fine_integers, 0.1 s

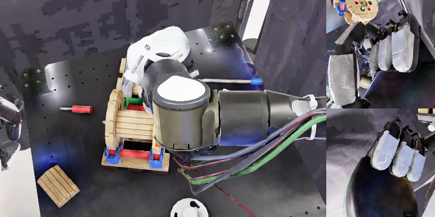R 484 -15 144, 3 29 -96, -99 15 1, 0, tips 34 82 66, 33 57 71, 25 75 6, 39 75 -6, 52 74 -22. L 456 212 182, 0 -64 -77, 91 -32 27, 0, tips 24 -80 64, 23 -53 66, 23 -72 9, 39 -70 -3, 56 -67 -12. Camera 171 74 698, 47 -14 -87, -29 -96 0
48435,-1466,14394,-18963,22104,2886,0,3363,8158,6595,3301,5656,7060,2459,7476,616,3939,7506,-607,5220,7417,-2233,45585,21213,18242,21133,13529,-4904,0,2364,-7987,6357,2252,-5290,6594,2273,-7220,876,3925,-7050,-317,5580,-6707,-1215

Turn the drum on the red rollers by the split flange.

46088,-585,13959,-19089,21832,1941,0,3361,8157,6595,3301,5659,7058,2461,7477,619,3940,7506,-605,5217,7415,-2236,45585,21211,18241,21136,13534,-4914,0,2373,-7979,6347,2252,-5285,6597,2276,-7220,881,3925,-7050,-317,5580,-6707,-1216
